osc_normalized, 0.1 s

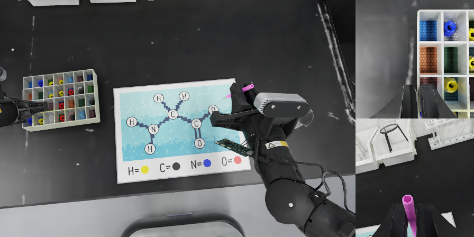R 389 -107 176, 93 10 -35, 1 -97 -24, 6. L 427 368 51, 38 3 -92, 7 -100 0, 2. Camera 218 48 632, 27 -6 -96, -9 -100 4

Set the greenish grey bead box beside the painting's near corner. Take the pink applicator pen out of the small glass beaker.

[-0.030, 0.116, 0.001, -0.104, -0.007, 0.162, 1.00, -0.098, -0.004, 0.001, 0.000, 0.001, -0.010, 1.00]
